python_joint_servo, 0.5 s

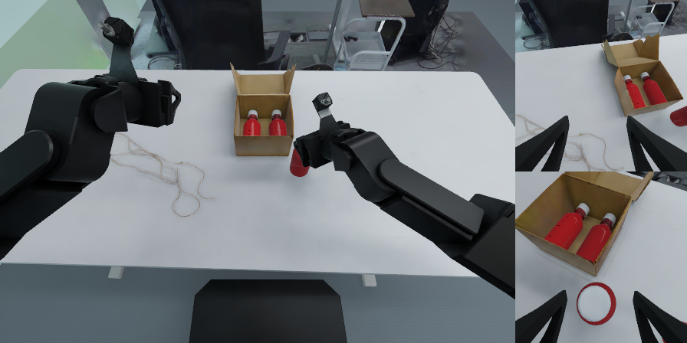R joints -24 30 54 -106 -34 -29 49, 557 -93 137, 67 32 -67, 43 -90 0, 67. L joints 29 -45 -43 126 38 43 -60, 551 208 284, 79 -17 -58, -21 -98 1, 60. Torso joints 43. Base. Camera 219 23 580, 50 2 -87, 0 -100 -2
right.servo_j([-0.426, 0.527, 0.937, -1.856, -0.591, -0.501, 0.852])
right.gripper.move(0.067)
left.servo_j([0.500, -0.794, -0.751, 2.207, 0.672, 0.757, -1.045])
left.gripper.move(0.060)
torso.move(0.043)
base.move(0.000, 0.000, 0.000)

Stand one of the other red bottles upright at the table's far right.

right.servo_j([-0.430, 0.515, 0.940, -1.833, -0.597, -0.495, 0.841])
right.gripper.move(0.000)
left.gripper.move(0.061)
